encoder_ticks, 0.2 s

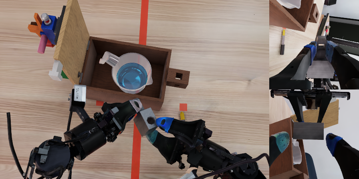R joints -2 34 -40 69 -34 -35 60, 212 -31 175, 38 91 17, 23 -27 94, 60. L joints 19 -5 6 107 -78 11 45, 252 4 177, 59 -73 -35, 22 -27 94, 14. Camera 128 1 819, 24 1 -97, 6 -100 0
2029,2436,1596,2830,1659,1654,2728,60,2261,1996,2118,3269,1157,2176,2561,14

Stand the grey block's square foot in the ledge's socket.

2025,2415,1622,2841,1623,1680,2719,60,2261,1996,2118,3269,1157,2176,2561,0
